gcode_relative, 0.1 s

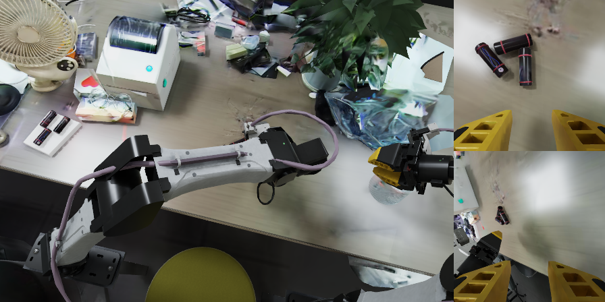R 331 -330 154, 23 67 -71, -24 -67 -71, 33. L 313 -67 70, 46 14 -88, 40 -91 7, 35. Camera 24 -7 698, 43 3 -90, 20 -98 7

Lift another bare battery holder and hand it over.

T1 G91 G1 X0.0 Y0.0 Z0.0 A0.0 B0.0 C0.0 S34.1
T2 G91 G1 X6.8 Y1.7 Z-6.6 A-0.7 B3.3 C0.1 S40.8
